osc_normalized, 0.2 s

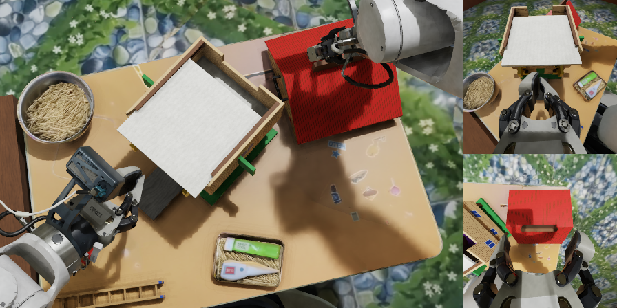R 509 -218 149, 34 5 -94, 13 -99 0, 112. L 352 112 140, 59 -68 -43, -76 -65 0, 0. Camera 164 8 949, 25 -4 -97, -14 -99 0

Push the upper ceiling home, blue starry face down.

[0.000, 0.000, 0.000, 0.000, 0.000, 0.000, -0.78, 0.002, -0.003, 0.001, 0.000, 0.000, 0.000, 1.00]
